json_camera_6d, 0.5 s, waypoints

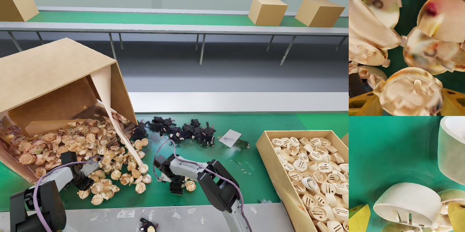R 38 354 893, 28 56 78, 18 -83 53, 78. L -461 329 857, -15 45 88, 82 56 -15, 51. Camera 907, 3 -70 -72
{"right": {"position": [0.038, 0.354, 0.893], "rotation": [-0.944, 0.005, 0.331, 0.183, -0.825, 0.534], "gripper": 0.078}, "left": {"position": [-0.461, 0.329, 0.857], "rotation": [0.556, -0.698, 0.452, 0.818, 0.556, -0.147], "gripper": 0.051}}

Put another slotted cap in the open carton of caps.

{"right": {"position": [0.038, 0.355, 0.894], "rotation": [-0.944, 0.005, 0.331, 0.183, -0.825, 0.534], "gripper": 0.022}, "left": {"position": [-0.460, 0.335, 0.858], "rotation": [0.553, -0.695, 0.459, 0.820, 0.552, -0.152], "gripper": 0.068}}
